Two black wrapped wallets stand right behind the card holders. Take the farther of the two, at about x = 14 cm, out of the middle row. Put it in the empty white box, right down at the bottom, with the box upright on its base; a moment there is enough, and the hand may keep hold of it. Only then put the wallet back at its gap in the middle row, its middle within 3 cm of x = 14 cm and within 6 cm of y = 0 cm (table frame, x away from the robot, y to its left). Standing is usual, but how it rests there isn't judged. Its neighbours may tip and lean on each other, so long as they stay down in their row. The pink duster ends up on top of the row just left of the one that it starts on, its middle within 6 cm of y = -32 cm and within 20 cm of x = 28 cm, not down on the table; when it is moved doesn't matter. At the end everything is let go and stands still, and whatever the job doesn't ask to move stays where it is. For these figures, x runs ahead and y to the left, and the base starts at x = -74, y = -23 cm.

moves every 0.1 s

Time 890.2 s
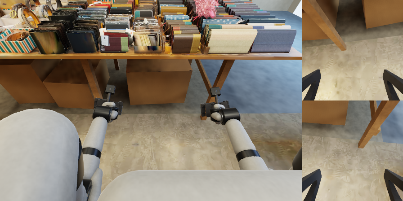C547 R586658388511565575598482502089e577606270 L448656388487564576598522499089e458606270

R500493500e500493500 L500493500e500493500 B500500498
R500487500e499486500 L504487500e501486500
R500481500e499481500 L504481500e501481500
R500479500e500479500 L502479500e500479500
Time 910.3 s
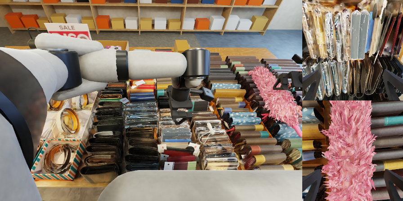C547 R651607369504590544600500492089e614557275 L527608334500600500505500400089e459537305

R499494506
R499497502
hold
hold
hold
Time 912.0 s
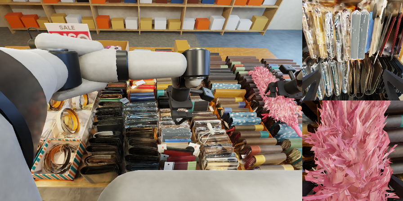C547 R650623373503589545600501492076e608561281 L527608334500600500505500400089e459537305

R501498500500500500490
R500498500500500500490
R500498500500500500490
R500499500500500500490
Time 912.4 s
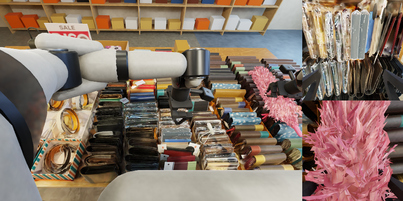C547 R650623373503589545600501492069e608561281 L527608334500600500505500400089e459537305

R500499500500500500495
R500499500500500500495
R500499500500500500495
R500499500500500500505
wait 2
R500488500
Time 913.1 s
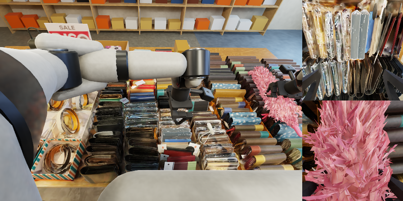C547 R650623373503589545600501492069e608561281 L527608334500600500505500400089e459537305

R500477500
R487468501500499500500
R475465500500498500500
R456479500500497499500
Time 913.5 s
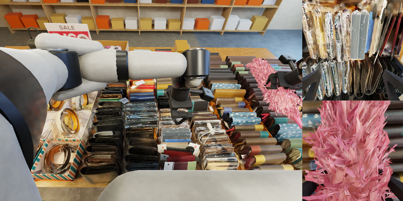C547 R642610375502589546600500495070e610561279 L527608334500600500505500400089e459537305

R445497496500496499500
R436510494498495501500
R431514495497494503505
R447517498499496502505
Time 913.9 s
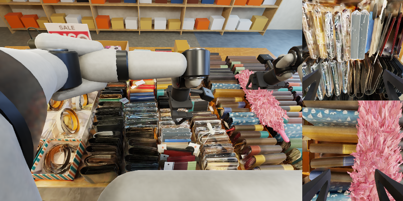C547 R618611375500589545600499502061e606571277 L527608334500600500505500400089e459537305

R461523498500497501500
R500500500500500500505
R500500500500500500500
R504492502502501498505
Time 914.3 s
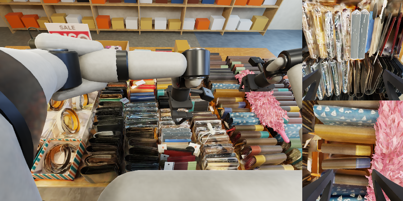C547 R613613375498589546600500504054e603575277 L527608334500600500505500400089e459537305

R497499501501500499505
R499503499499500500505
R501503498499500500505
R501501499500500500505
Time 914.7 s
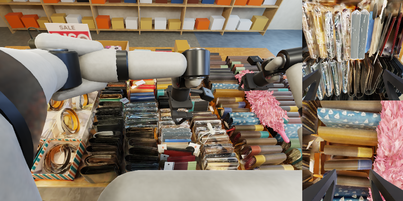C547 R612613375498589546600500505047e603575277 L527608334500600500505500400089e459537305

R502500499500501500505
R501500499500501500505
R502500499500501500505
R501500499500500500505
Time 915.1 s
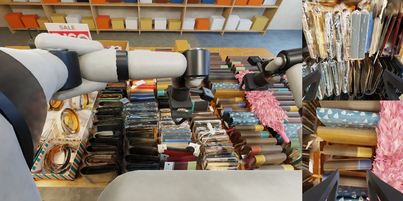C547 R612613375498589546600500505038e603575277 L527608334500600500505500400089e459537305

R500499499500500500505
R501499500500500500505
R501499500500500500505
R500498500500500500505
